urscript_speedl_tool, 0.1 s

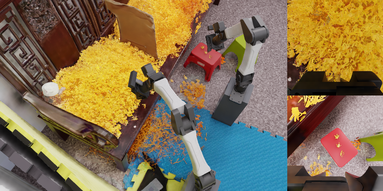R 459 1287 1097, -10 87 48, 98 0 20, 55. L -27 1205 693, -64 77 7, 13 2 99, 17. Camera 1592, 0 86 50, 100 0 0

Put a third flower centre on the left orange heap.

speedl(in_tool([0.000, 0.000, 0.000, 0.00, 0.00, 0.00]), a=5) # right
rq_move(67) # right
speedl(in_tool([-0.002, -0.002, 0.004, 0.00, 0.00, 0.00]), a=5) # left
rq_move(212) # left
